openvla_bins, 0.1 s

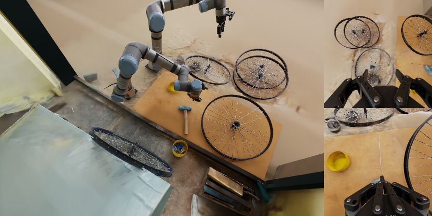R 277 -73 1332, 14 27 95, 80 54 -27, 2. L 511 -631 1316, 31 60 73, -44 77 -45, 87. Camera 1251, 0 -51 -86

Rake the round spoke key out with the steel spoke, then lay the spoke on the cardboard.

128 134 143 135 130 119 1 128 128 128 128 128 128 254
